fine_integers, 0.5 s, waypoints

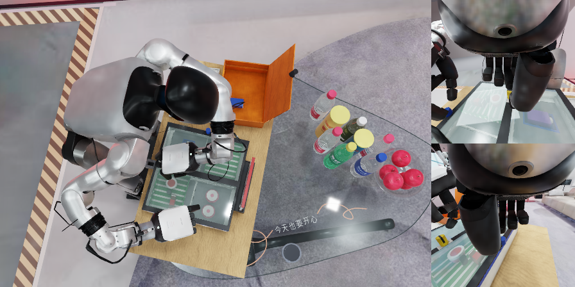R 125 -232 278, 2 25 -97, 88 45 13, 34, tips 6 88 208, -10 171 200, -14 78 131, -32 79 122, -52 87 116. L 67 -81 283, -8 30 -95, 100 7 -6, 39, tips -56 -90 194, -71 -177 185, -50 -79 119, -66 -79 108, -83 -83 96. Camera 234 -315 1457, -4 27 -96, 99 16 0
12456,-23198,27779,-15478,-25752,-3419,3411,619,8775,20777,-987,17133,19951,-1426,7826,13078,-3172,7947,12176,-5155,8721,11551,6720,-8103,28294,-19619,-20806,-2451,3869,-5602,-9014,19392,-7094,-17728,18520,-4968,-7915,11909,-6561,-7855,10808,-8330,-8348,9584

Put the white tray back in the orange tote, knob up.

12455,-23195,27769,-15470,-25754,-3401,3709,613,8851,20798,-987,17105,19951,-1425,7826,13074,-3171,7946,12173,-5147,8715,11522,5358,-7149,30021,-15867,-23882,709,4732,-5607,-9035,19396,-7093,-17702,18521,-4959,-7911,11894,-6557,-7853,10801,-8325,-8346,9576
